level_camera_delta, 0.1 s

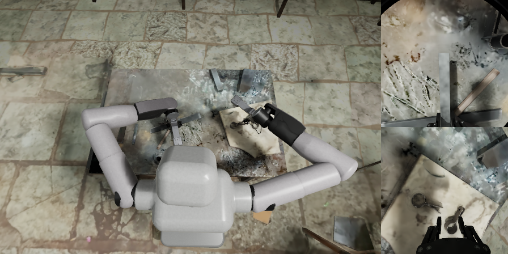R 307 1008 479, 4 90 42, 71 -33 62, 33. L -105 1075 439, -1 100 4, -97 0 -22, 20. Camera 1134, -1 92 38, 100 1 0

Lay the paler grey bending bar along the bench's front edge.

R500500500500500500501 L504499495500498500487
